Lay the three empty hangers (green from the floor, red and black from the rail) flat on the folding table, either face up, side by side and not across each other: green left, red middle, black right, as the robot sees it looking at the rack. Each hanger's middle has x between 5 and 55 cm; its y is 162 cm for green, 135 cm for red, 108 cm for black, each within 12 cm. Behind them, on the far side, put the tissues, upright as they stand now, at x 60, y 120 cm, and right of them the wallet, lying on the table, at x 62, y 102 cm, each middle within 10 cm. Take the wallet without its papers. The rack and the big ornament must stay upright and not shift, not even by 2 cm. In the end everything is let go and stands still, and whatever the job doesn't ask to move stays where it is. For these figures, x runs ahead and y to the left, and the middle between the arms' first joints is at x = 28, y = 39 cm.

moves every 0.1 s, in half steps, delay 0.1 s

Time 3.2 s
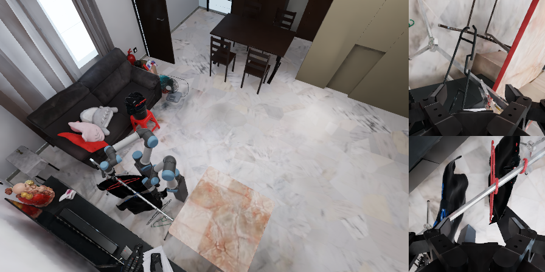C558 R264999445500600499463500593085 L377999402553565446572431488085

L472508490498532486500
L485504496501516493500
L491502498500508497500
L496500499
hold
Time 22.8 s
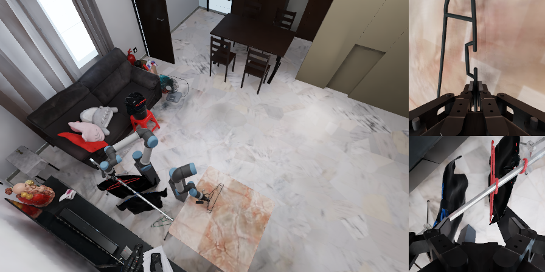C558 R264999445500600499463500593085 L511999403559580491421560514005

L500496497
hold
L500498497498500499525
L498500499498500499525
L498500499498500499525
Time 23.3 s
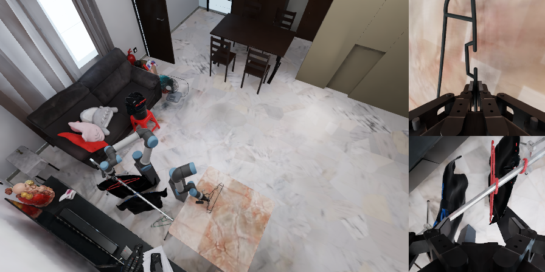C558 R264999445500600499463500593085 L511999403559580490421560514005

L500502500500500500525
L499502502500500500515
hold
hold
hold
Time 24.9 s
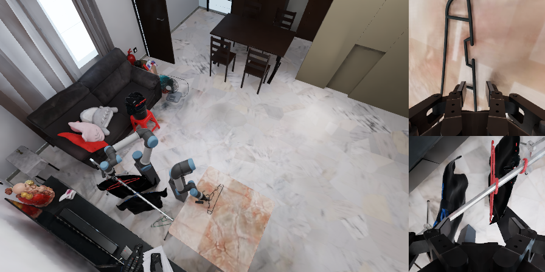C558 R264999445500600499463500593085 L507999404551586494416551516030

L468394515
L476410511
L484432508
L492458504
L497478500
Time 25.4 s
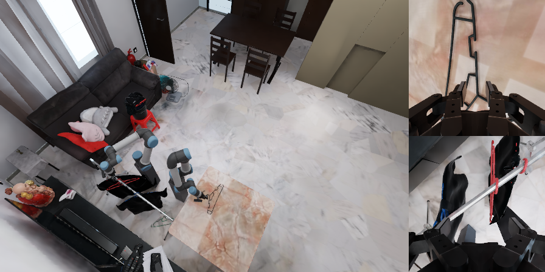C558 R264999445500600499463500593085 L503999407549587496414549516030

L500488500
L501492498
L501494498
L501496498
hold
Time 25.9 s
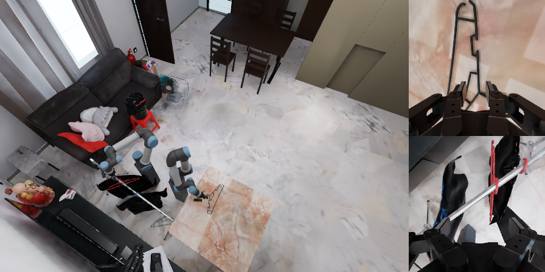C558 R264999445500600499463500593085 L503999407549587496414549516030

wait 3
R493498497
R474496487499496504500
R444492471498494509500
R403486451499488514500
R361482430498484519500
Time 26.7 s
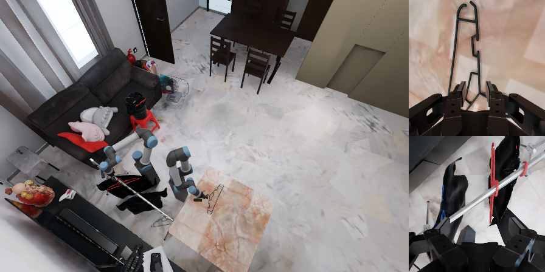C558 R261999444499600499462500593085 L503999407549587495414549516030

R318482411497480526500
R278484394498476532500
R317490412499480527500
R290496404501478531500
R261506396503476535500
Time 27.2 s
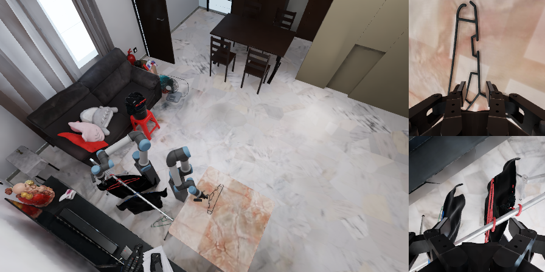C558 R236999431486599497453496588085 L503999407549587495414549516030

R304508415503482528500
R266518402504478534500
R235534396506476538500
R283532416506480531500
R247550410510478536500
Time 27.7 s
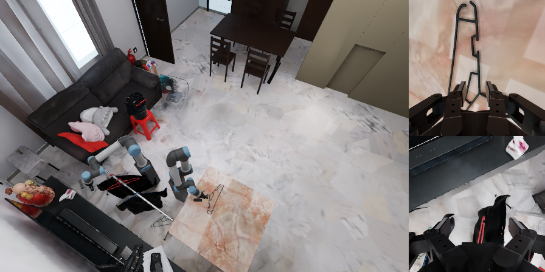C558 R203999416470595496445486582085 L503999407549587495414549516030

R313542435507484526500
R276562428509482533500
R243588425513480538500
R287576440512484533500
R260602441516482538500
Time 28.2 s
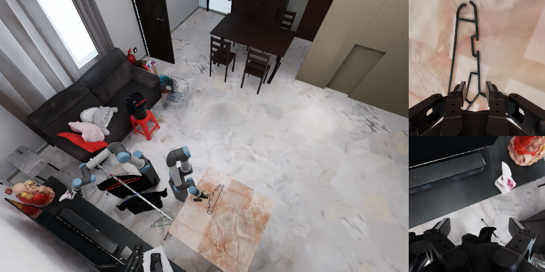C558 R169999405455589497440473576085 L503999407549587495414549516030

R249626448519482541500
R299606463515486532500
R289632470518486538500
R287654481520488539500
R334628490518492532500
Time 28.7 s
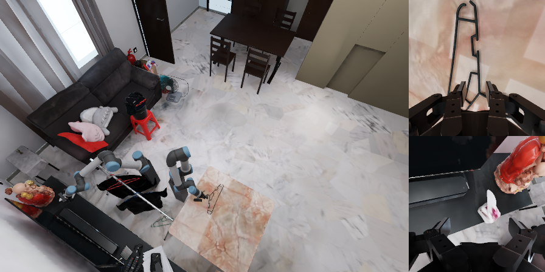C558 R136999397439579499441455567085 L503999407549587495414549516030

R329650499521492535500
R338668511524494534500
R342690522525494536500
R354704535527496537500
R376706547527496534500
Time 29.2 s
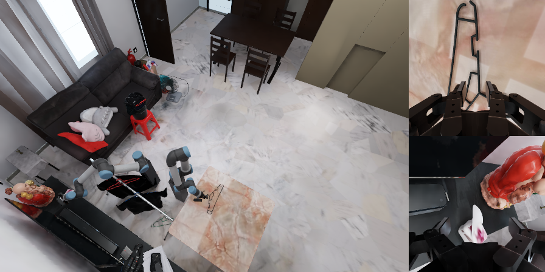C558 R110999396425566504448438559085 L503999407549587496414549516030

R401696554525498533500
R424678557523500529500
R445654553520502523500
R463626547516502518500
R476592537513502513500
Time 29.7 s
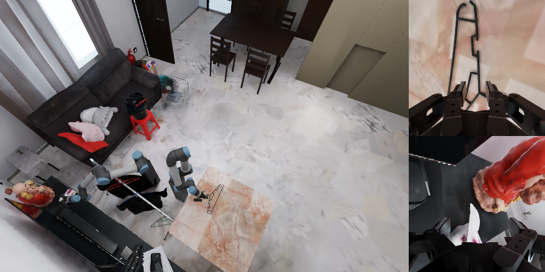C558 R095999403416553510459424550085 L503999407549587496414549516030

R487560526508502509500
R492536517506500505500
R496520512
R497512507
R498508506
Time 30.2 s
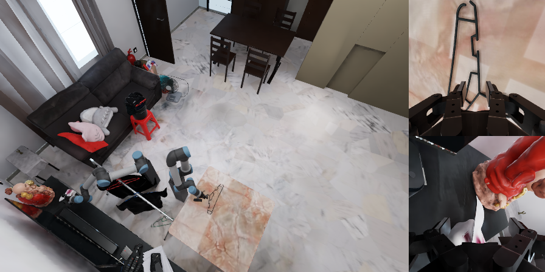C558 R093999406413548513463420546085 L503999407549587495414549516030

R498506503
R498504503
hold
hold
hold
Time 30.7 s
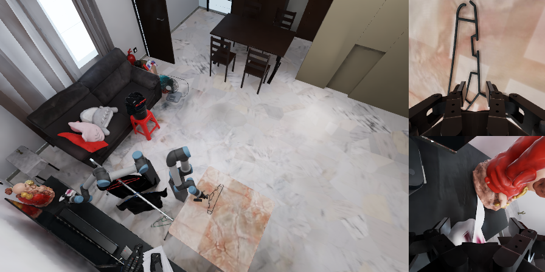C558 R092999407413548513463419546085 L503999407549587495414549516030

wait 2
R493496502495496496500
R481490508489488488500
R476486511485484483500
R477484510487486487500
R484486508490490490500
R492488504494494495500
R496490502
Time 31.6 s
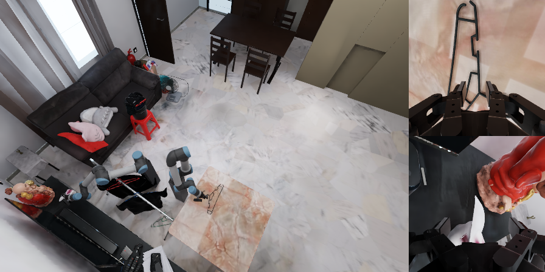C558 R089999408416553505455424548085 L503999407549587495414549516030

R500492500
R500492500
R501492498
R501494498
R501496498
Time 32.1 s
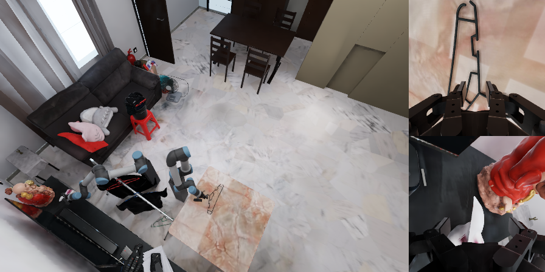C558 R089999409416554504454425548085 L503999407549587495414549516030

hold
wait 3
R488508498
R464522497
R435540494
R413560497
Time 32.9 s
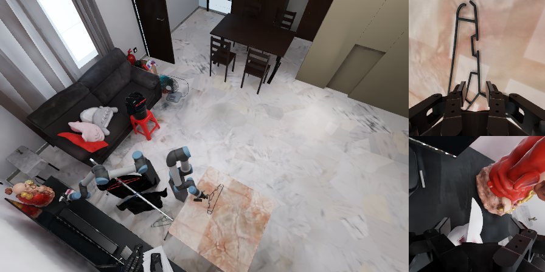C558 R088999408416554504454425548085 L503999407549587495414549516030

R406568502501498498500
R419562505
R444548506
R465534505
R481522505
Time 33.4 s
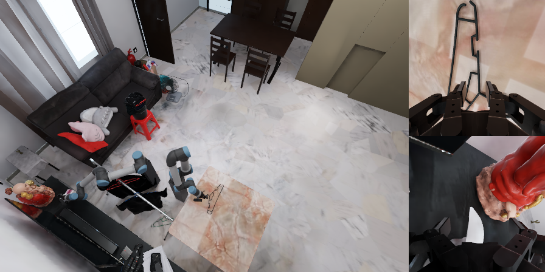C558 R076999408416554503454425548085 L503999407549587495414549516030

R492516504
R496512505
R498512503
R499510504
R499508502
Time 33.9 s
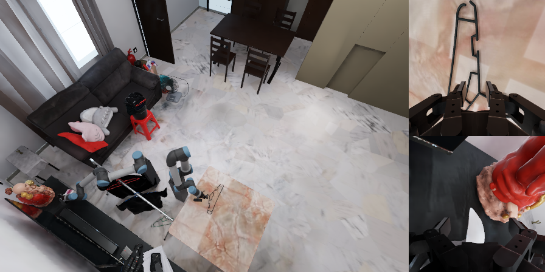C558 R074999408416554503454425548085 L503999407549587495414549516030

R500504500
R500502500
hold
hold
R500498500500500500460
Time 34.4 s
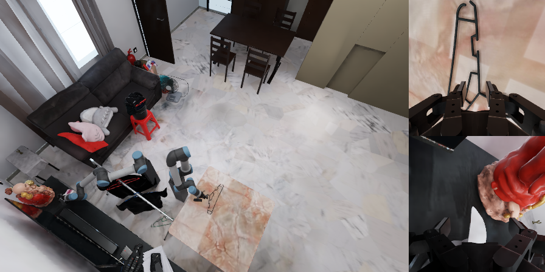C558 R074999409416555503453425547085 L503999407549587495414549516030

R500498500500500500460
R500498500500500500460
R500498500500500500460
R500498500500500500460
R500498500500500500460
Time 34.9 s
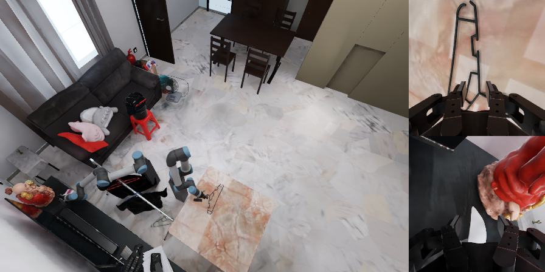C558 R074999409416555503453425547049 L503999407549587495414549516030

R500498500500500500460
R500498500500500500460
R500498500500500500471
R500498500500500500485
R500498500500500500492
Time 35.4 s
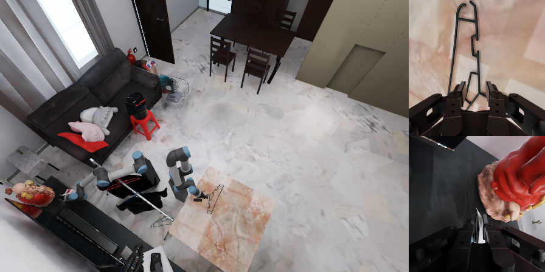C558 R074999409416555503453425547008 L503999407549587495414549516030

R500498500499500502493
R500498500499500502493
R500498500499500502493
hold
hold
hold
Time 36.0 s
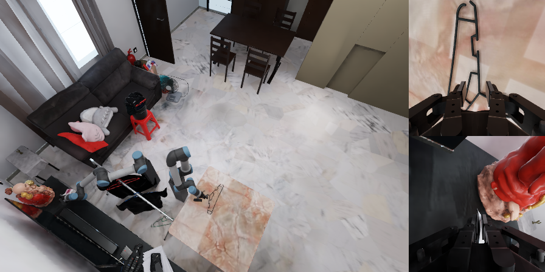C558 R074999409416554503454425548007 L503999407549587495414549516030

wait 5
R500490500
R500480500
R500440500
R500404500
R500412500
R500432500
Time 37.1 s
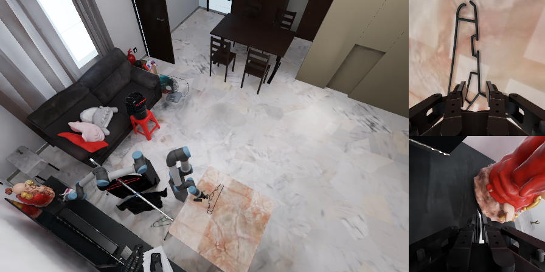C558 R074999409416554503454425548006 L503999407549587495414549516030

R500458500
R500478500
R500492500
hold
R500506500
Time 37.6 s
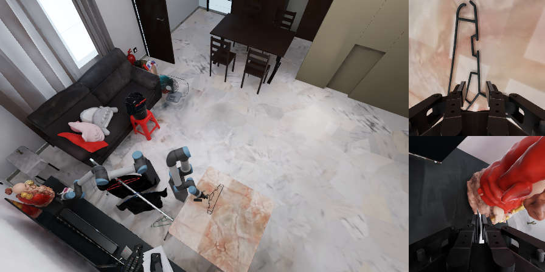C558 R074999409416554503454425548006 L503999407549587495414549516030

R500508500
R500508500
R500508500
R500508500
R500508500
R500506500
hold
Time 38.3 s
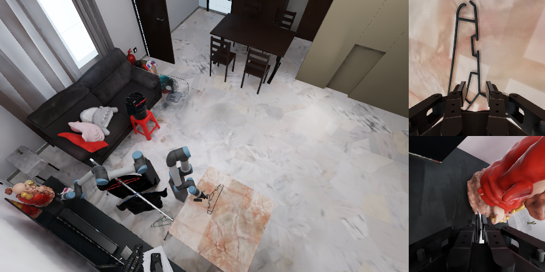C558 R074999409416554503454425548006 L503999407549587495414549516030

hold
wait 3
R505498494502496497494
R521498481506486492494
R544498461514472483494
R578496437520454475494
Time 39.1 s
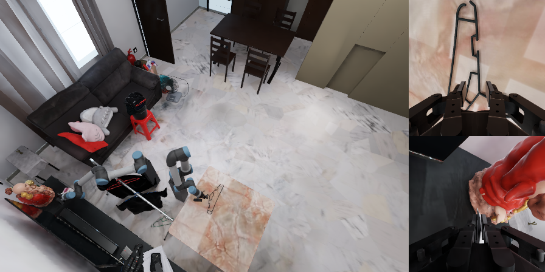C558 R075999408417555502452425546006 L503999407549587495414549516030

R620494414527434466494
R666492397531416461494
R715488391532402457494
R764484394529390454494
R719484419522414463494
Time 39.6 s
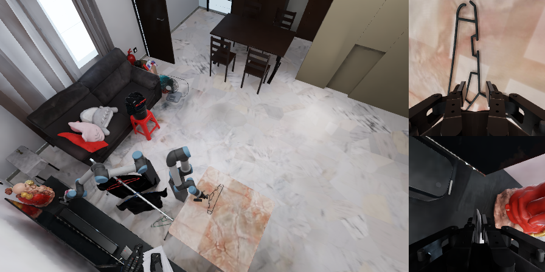C558 R093999396430570484429432515006 L503999407549587495414549516030

R751478429516408464494
R780472442512406466494
R727474456507426472494
R760470462504420473494
R777464473498418473494
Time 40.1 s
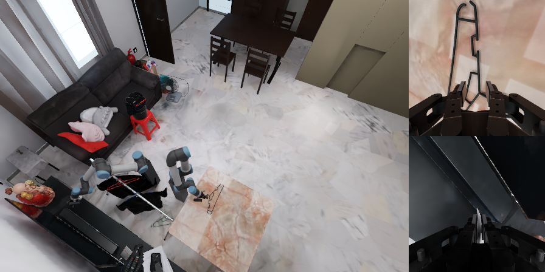C558 R129999386457583464420447473006 L503999407549587495414549516030

R726470480498436480494
R738466488493434479494
R730466494492440481494
R715466500491446483494
R678472501491456485494
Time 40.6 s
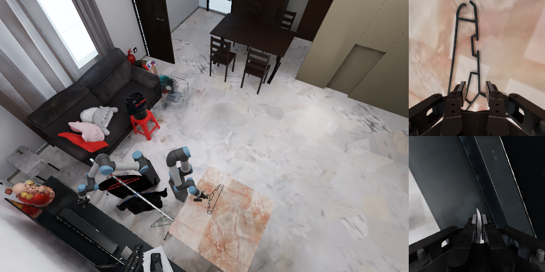C558 R164999383482586452429455446006 L503999407549587495414549516030

R624478502492470491494
R578486501497482495494
R544490499497490498494
R524492499
R514494498
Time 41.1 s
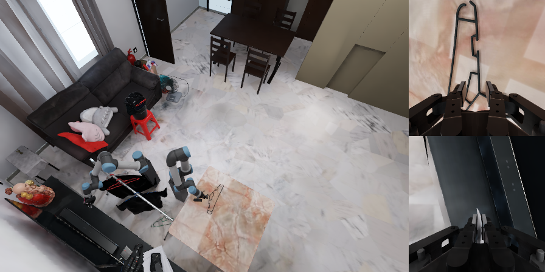C558 R181999384494585448435456437005 L503999407549587495414549516030

R511494499
R508496499
R506496499
hold
hold
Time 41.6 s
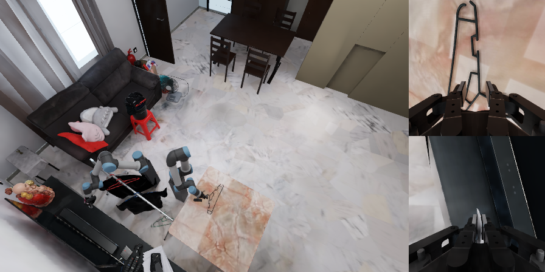C558 R183999383494585447436456437005 L503999407549587495414549516030

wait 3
R505504494500498500495
R520510478501488498495
R546520452500474497495
R580532423497456495495
R615542395493438492495
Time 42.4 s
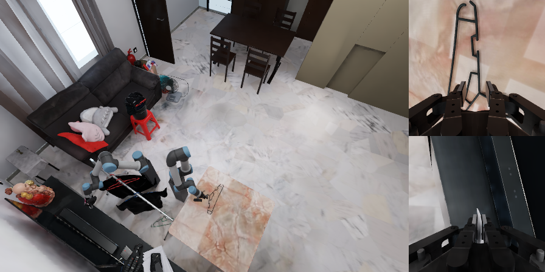C558 R186999381497585447439457434005 L503999407549587495414549516030

R651550372489422491495
R684556356485408490495
R713558345480400489495
R672546381485422490495
R687546381479418488495
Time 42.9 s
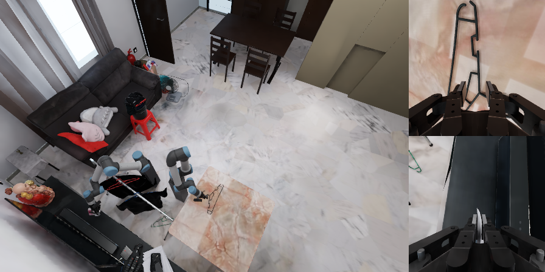C558 R208999362523581446467454417005 L503999407549587495414549516030

R702544385476416486495
R729544381470410483495
R685536407474430487495
R695534413471430485495
R697530420470432483495
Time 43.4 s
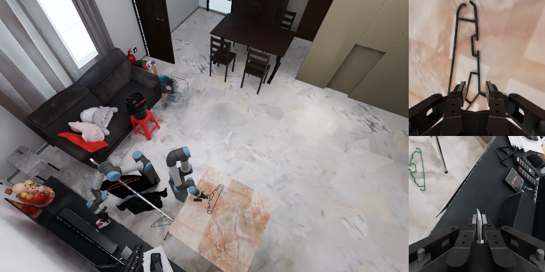C558 R238999345550572452500445417005 L503999407549587495414549516030

R706530421465432483495
R705528429465436483495
R688524438468442482495
R658520452473454486495
R617516466479466488495
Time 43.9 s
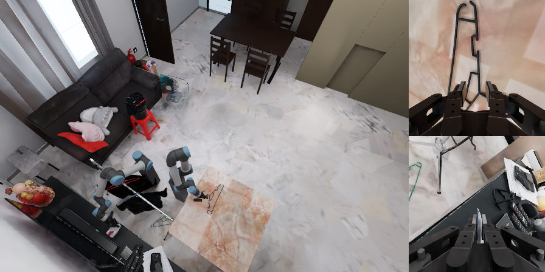C558 R268999334570560462521431431005 L503999407549587495414549516030

R576512479486478492495
R543510488492488494495
R521508493497494498495
R510506497
R504506498
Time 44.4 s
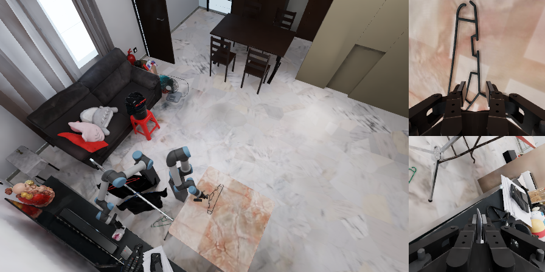C558 R279999331577554466526425439005 L503999407549587495414549516030

R501506498
R501506498
R500504500
hold
hold
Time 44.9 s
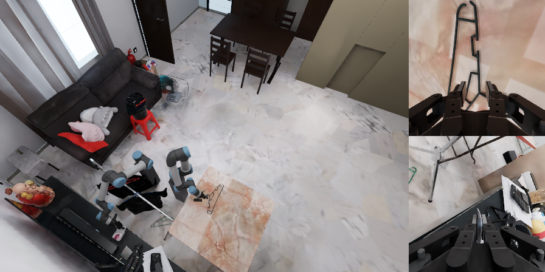C558 R280999331577554467526425439005 L503999407549587495414549516030

R498502499
R498502499
R498504499
R500506500
R500506500
R500508500
R500508500
R500508500
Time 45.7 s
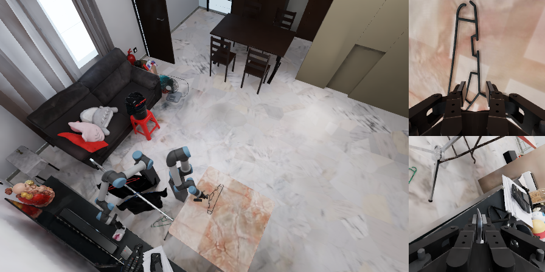C558 R280999331577554467526425439005 L503999407549587495414549516030

R500508500
R500504500
R500504500
R500504500
R500506500
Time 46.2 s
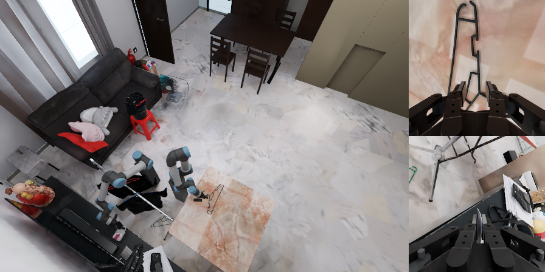C558 R280999331577554467526425439005 L503999407549587495414549516030

R500506500
R500508500
R500508500
R500508500
R500500500
